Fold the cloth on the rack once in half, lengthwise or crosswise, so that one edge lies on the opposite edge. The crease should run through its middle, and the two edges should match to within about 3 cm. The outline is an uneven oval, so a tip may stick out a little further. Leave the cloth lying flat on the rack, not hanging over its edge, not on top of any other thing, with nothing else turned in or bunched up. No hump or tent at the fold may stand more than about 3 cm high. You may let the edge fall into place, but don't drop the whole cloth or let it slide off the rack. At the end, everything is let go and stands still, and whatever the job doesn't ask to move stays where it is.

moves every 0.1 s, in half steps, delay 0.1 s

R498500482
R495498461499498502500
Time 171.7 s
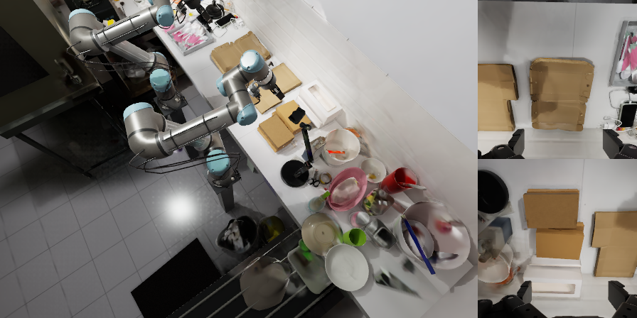C568 R542741432541587526444501583088 L457746556537590525443501582088

R490500421497496505500
R489500387494494506500
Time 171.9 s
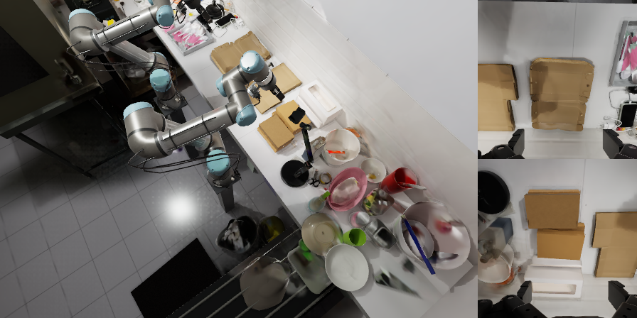C568 R542741430540588526444501583088 L457746556537590525443501582088

R487504347492492509500
R486508317492490509500
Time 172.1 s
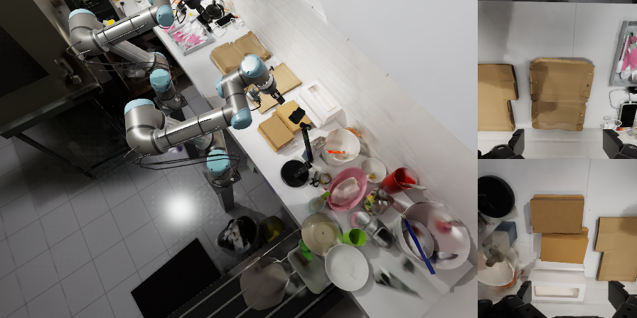C568 R542741424539589525443502582088 L457746556537590525443501582088

R486512298491488511500
R489516288491488511500
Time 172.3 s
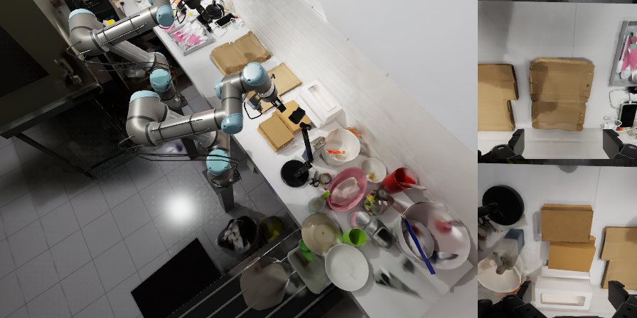C568 R541742413536590524441502581088 L457746556537590525443501582088

R492520285492488509500
R495524282492488509500
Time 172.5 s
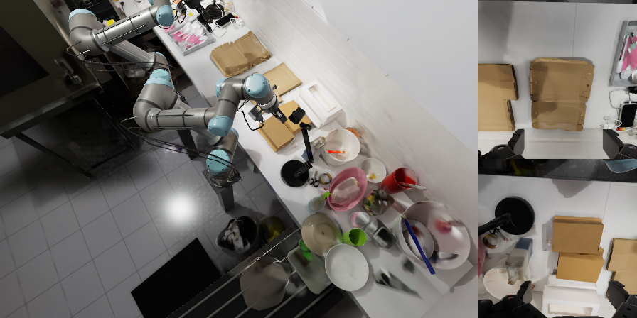C568 R541743399533592523439503579088 L457746556537590525443501582088

R497530281492486509500
R500536281492486509500
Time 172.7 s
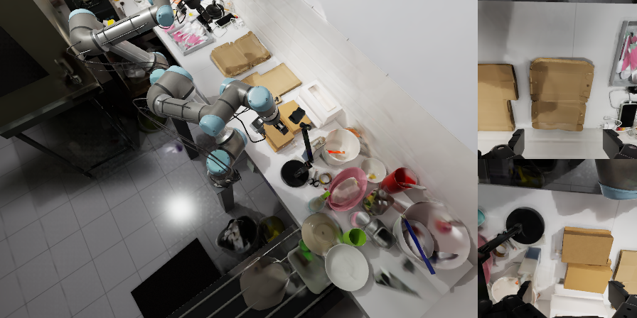C568 R541745386531593522437503577088 L457746556537590525443501582088

R504542279491486511500
R505548277491486511500
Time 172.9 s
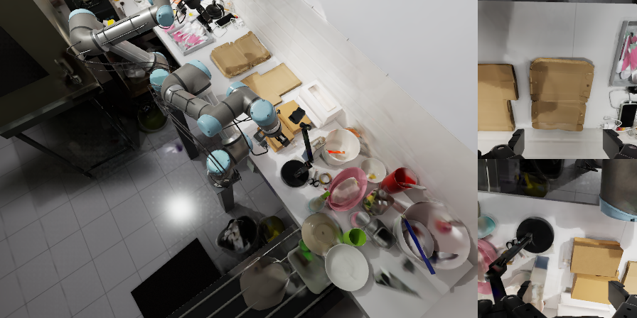C568 R541747373528594521435503576088 L457746556537590525443501582088

R508552276489488512500
R508556276488488511500
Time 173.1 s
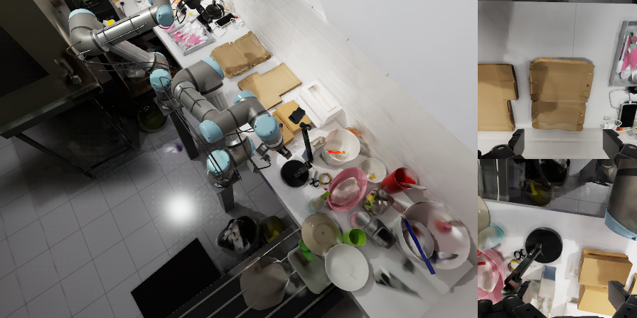C568 R541749360526595520432503574088 L457746556537590525443501582088

R512562277488488511500
R513568280489488512500
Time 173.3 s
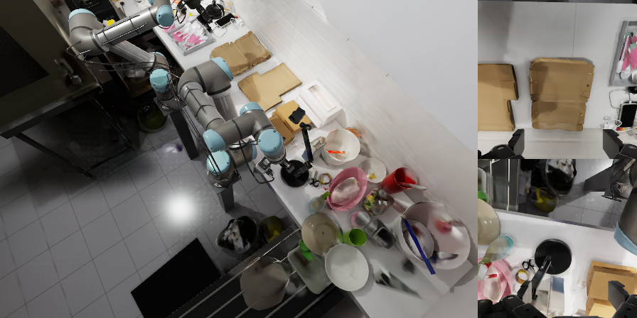C568 R542752347523596518431503572088 L457746556537590525443501582088

R515574281489488512491
R516580282489486512491
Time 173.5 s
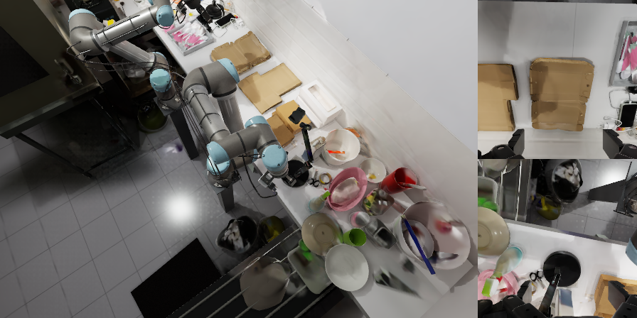C568 R543756333520597516429503570088 L457746556537590525443501582088

R520584284489486512486
R521586285488486511486
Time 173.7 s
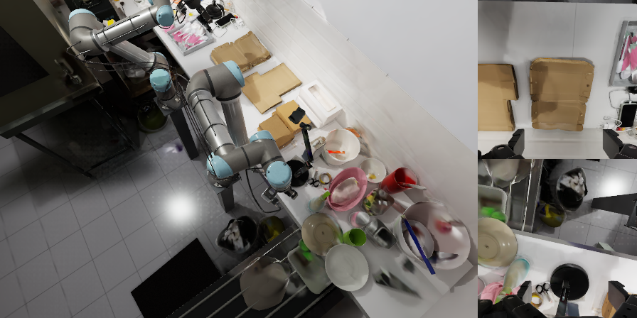C568 R544761320517597515427503568084 L457746556537590525443501582088

R523590287488488511488
R524596289488488511489
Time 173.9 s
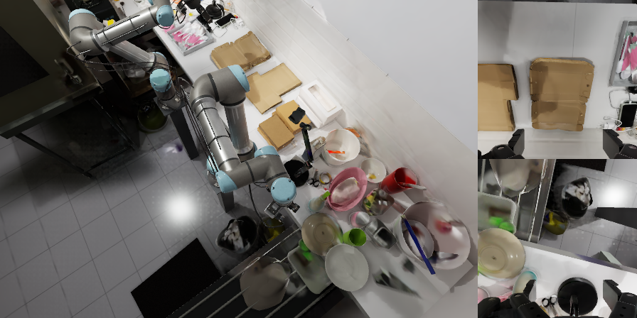C568 R545766307514598513425502566076 L457746556537590525443501582088

R526602293488488511488
R526606296488488511489
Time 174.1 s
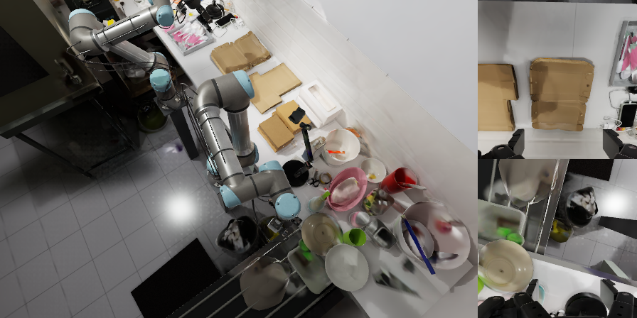C568 R547772295512599511423502564071 L457746556537590525443501582088

R527612299488488511488
R527616302488486511489
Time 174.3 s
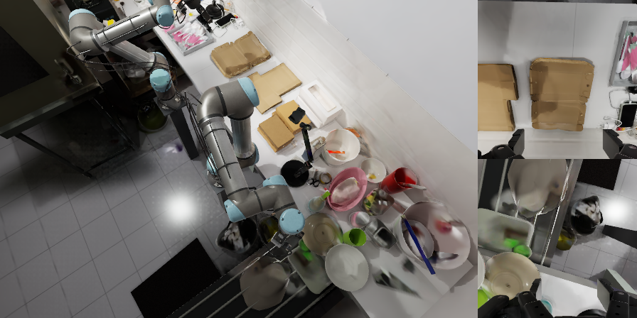C568 R549778283509599509421502562065 L457746556537590525443501582088

R528624304489486512488
R527630309489486512488
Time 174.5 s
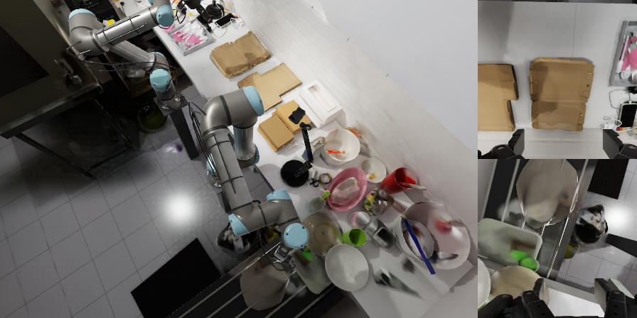C568 R550785271507600506420502560060 L457746556537590525443501582088

R528638314489488512488
R530644320488488511489
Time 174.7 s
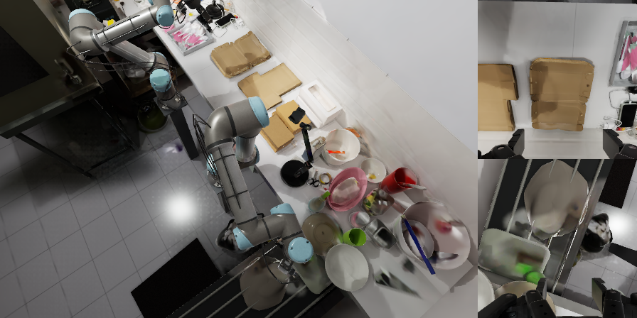C568 R552792259504600504418501557054 L457746556537590525443501582088

R529652327492492509489
R529658334494494506490
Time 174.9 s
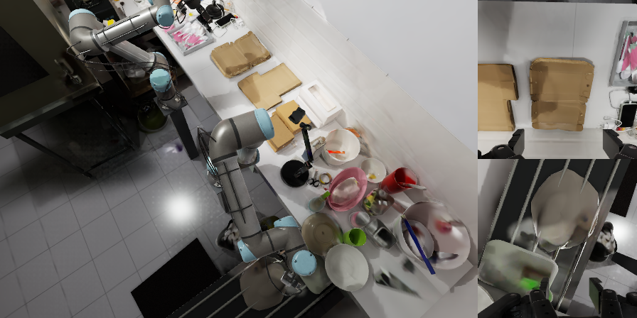C568 R554801248502600502417500555048 L457746556537590525443501582088

R528666343496496502495
R528674350499498502495
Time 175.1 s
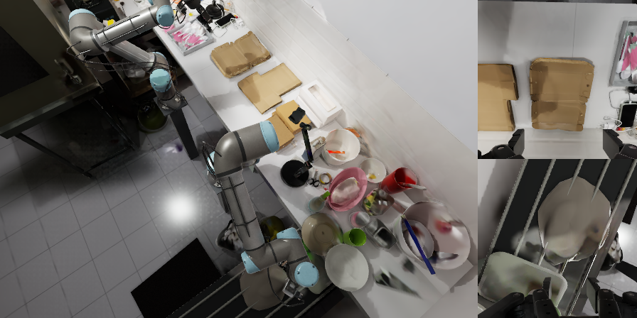C568 R556810238500600501416500554043 L457746556537590525443501582088

R526674368
R523672383
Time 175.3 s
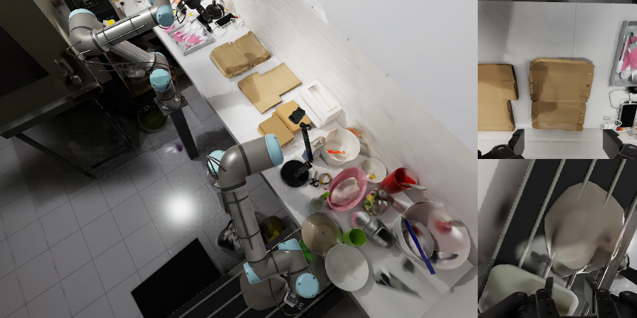C568 R557820229500600501415500553040 L457746556537590525443501582088

R520658405
R516644422
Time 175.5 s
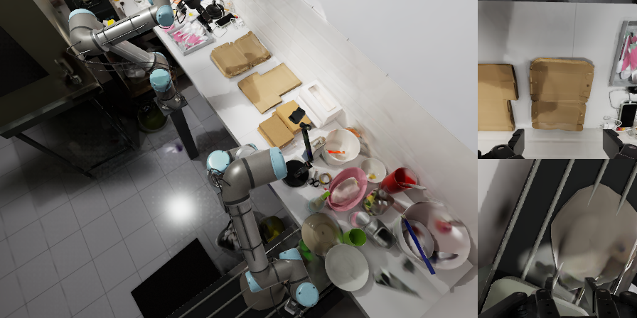C568 R559831222500600501415499553040 L457746556537590525443501582088

R512618443
R509594458
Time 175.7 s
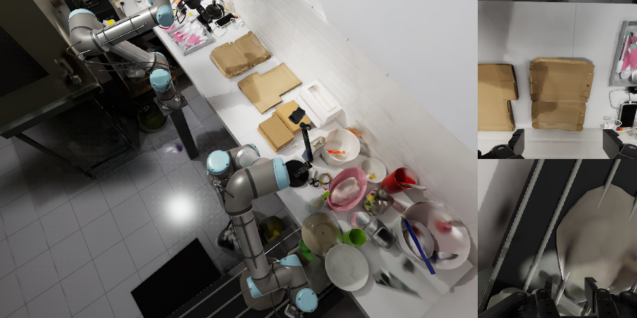C568 R560840217500600501415499553040 L457746556537590525443501582088

R506564473
R502538482
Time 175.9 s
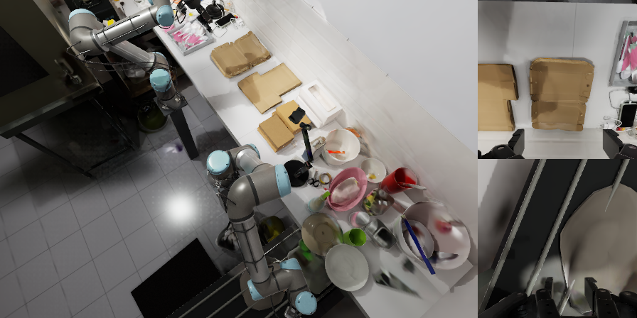C568 R561846215500600501415499553040 L457746556537590525443501582088

R502520489
R500510493
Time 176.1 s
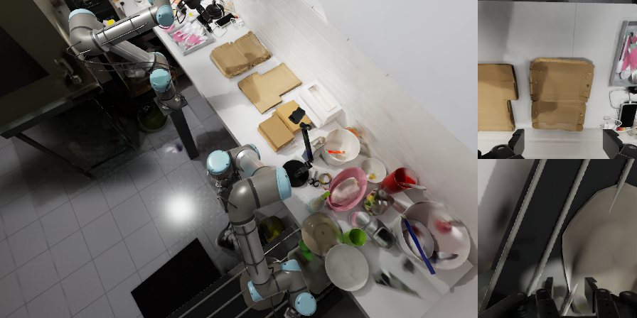C568 R561849214500600501415499553040 L457746556537590525443501582088

R501506496
R499502497
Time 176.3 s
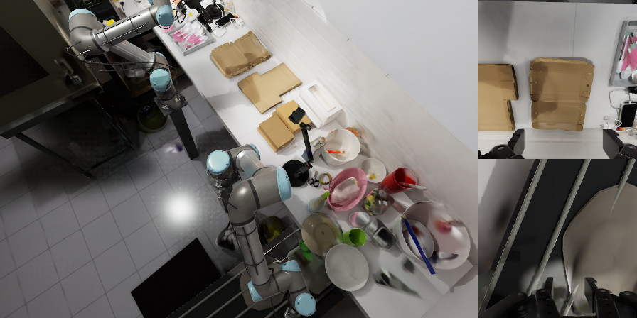C568 R561849213500600501415499553040 L457746556537590525443501582088

hold
hold
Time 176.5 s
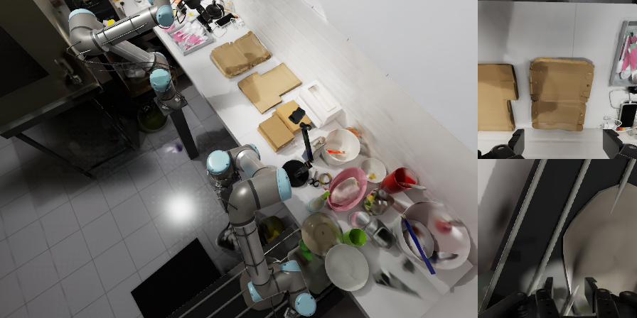C568 R561850213500600501415499553040 L457746556537590525443501582088

hold
R494514491
R488528482498502499500
R480554469
R472574459498506499500
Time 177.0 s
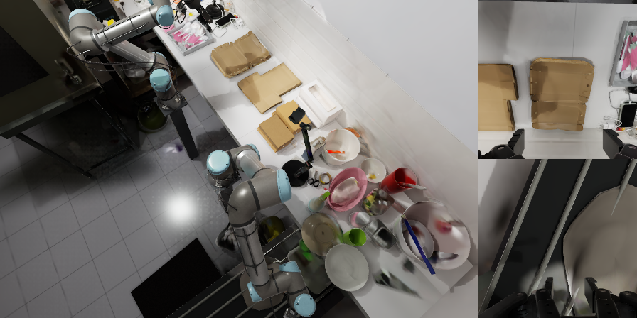C568 R560851212500600500416500554040 L457746556537590525443501582088

R468594454500506500500
R468606454500506500500
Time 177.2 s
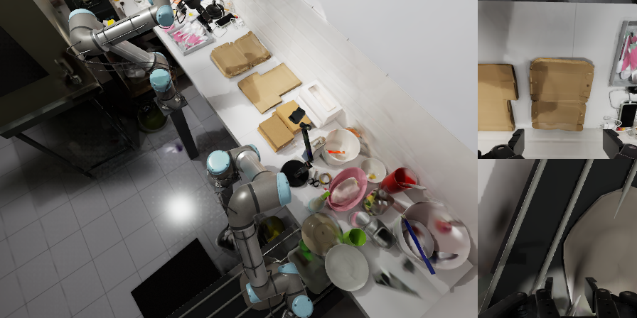C568 R559855210500600500416500554040 L457746556537590525443501582088

R472614459
R475620466500504500500
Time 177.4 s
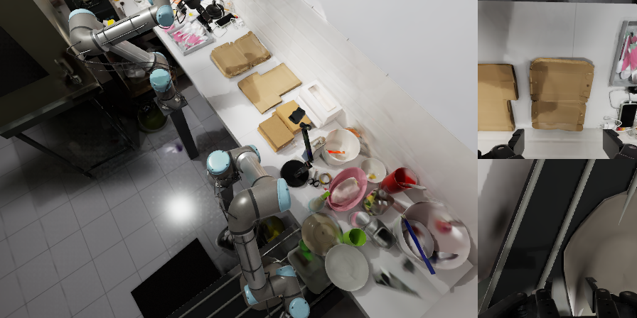C568 R557861207500600500417500555040 L457746556537590525443501582088

R482610476
R487596484
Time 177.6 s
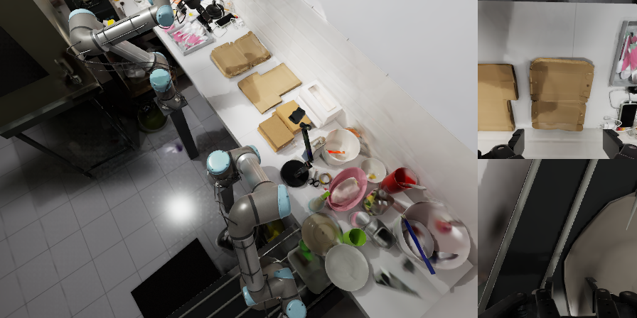C568 R555868205500600500417500556040 L457746556537590525443501582088

R492572490
R496552495
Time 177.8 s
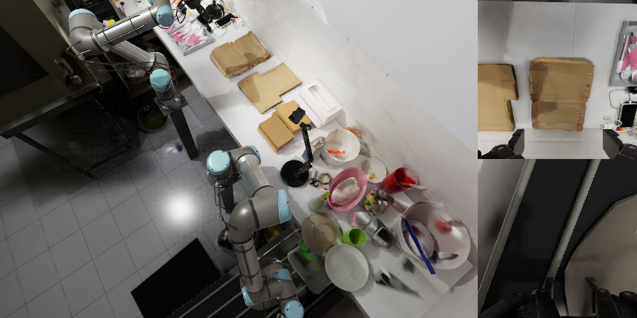C568 R554874203500600500417500556040 L457746556537590525443501582088

R497532498500500500460
R498518499500500500460
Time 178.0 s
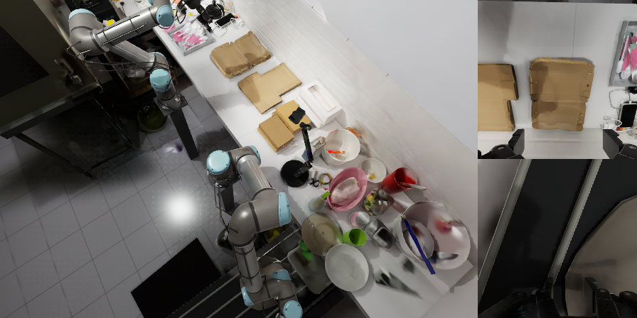C568 R554878203500600500418500557040 L457746556537590525443501582088

R500510500500500500460
R500504500
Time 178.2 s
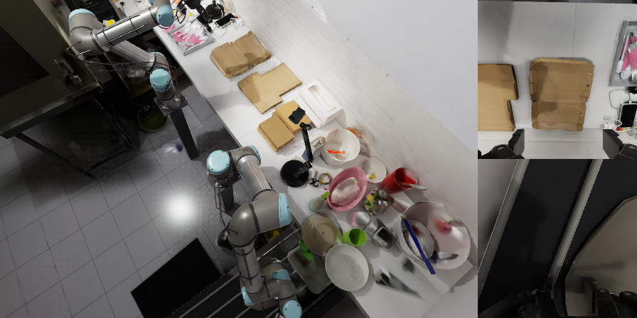C568 R554879203500600500418500557033 L457746556537590525443501582088

R500502500500500500475
R501502503500500500487
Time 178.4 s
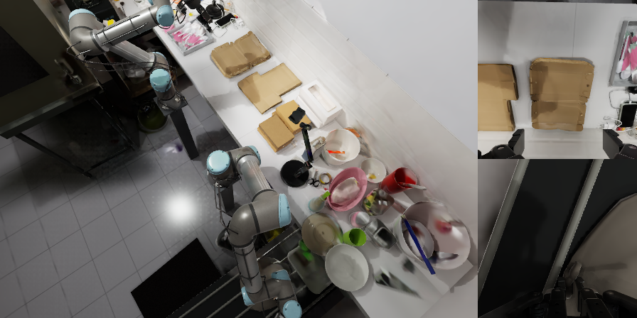C568 R554879203500600500418500557013 L457746556537590525443501582088

R501502503500500500488
R501502503500500500488
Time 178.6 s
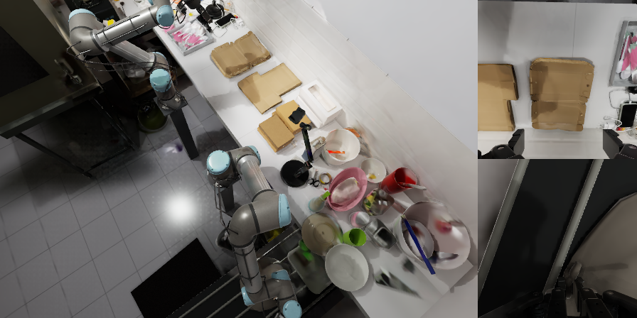C568 R554879203500600500418500557013 L457746556537590525443501582088

hold
hold
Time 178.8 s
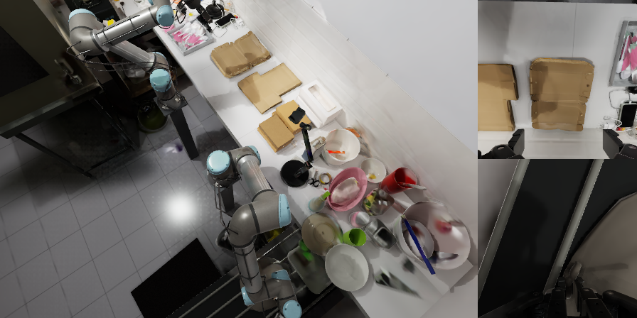C568 R554879203500600499418500557013 L457746556537590525443501582088

hold
hold
